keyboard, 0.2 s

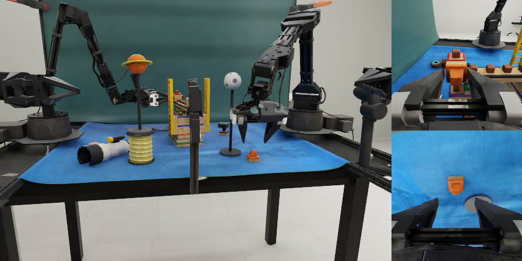R 174 202 771, -1 97 26, -100 0 -4, 56. L -104 113 1097, 95 -2 31, 31 0 -95, 31. Camera 274, 0 22 98, 100 0 0

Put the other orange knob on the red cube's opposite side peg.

R> f9 w2 x5 L> x11
